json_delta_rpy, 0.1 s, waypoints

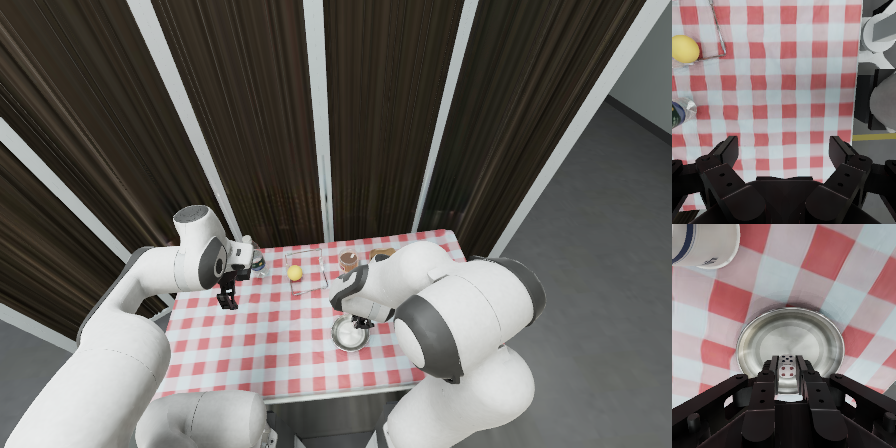R 306 -108 68, -10 25 -96, -93 -36 0, 16. L 321 245 300, -3 -1 -100, -100 1 3, 85. Camera -113 -42 1066, 66 -2 -75, -6 -100 -3

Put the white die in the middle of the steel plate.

{"right": {"position": {"x": -6.6, "y": 8.3, "z": -17.6}, "rotation": {"roll": -0.4, "pitch": -0.2, "yaw": -0.1}, "grip": 0.00}}
